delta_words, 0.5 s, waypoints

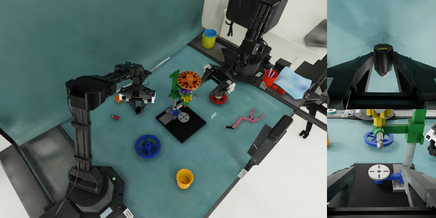R 175 676 612, -76 15 -63, -64 -3 77, 55. L -115 791 593, -3 98 -22, 99 1 -11, 22. Camera 824, 0 80 60, 100 0 0

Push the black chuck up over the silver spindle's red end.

R open 1 L down 1 away 5 tipnear 21 tipleft 2 close 15
